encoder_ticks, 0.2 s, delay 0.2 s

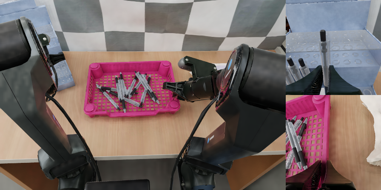R joints -21 78 -18 66 31 -73, 239 -132 44, 50 34 -80, 4 -93 -37, 7. L joints 24 87 -20 -2 -44 5, 331 323 129, 85 44 -30, 45 -89 -4, 9. Camera -192 1 581, 62 -3 -78, -2 -100 2
1812,2937,1839,2799,2398,1215,7,2319,3041,1815,2023,1544,2101,9

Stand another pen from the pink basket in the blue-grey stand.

1811,2942,1841,2789,2400,1224,1,2337,3086,1832,2052,1482,2069,4
